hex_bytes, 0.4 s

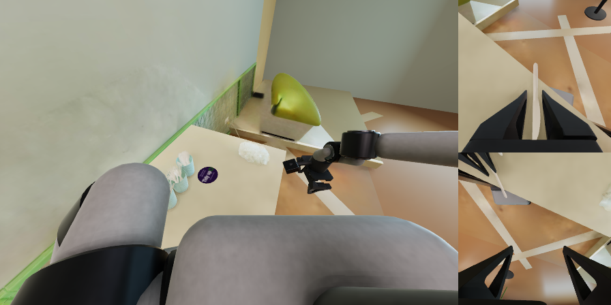R 297 452 283, -1 100 -2, -1 2 100, 90. L 132 642 122, 67 71 21, 31 -1 -95, 26. Base. Camera 682, 1 72 69, 100 -1 0

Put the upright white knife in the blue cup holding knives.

8008008008008008000167CA7D28318458157FDB57800800800
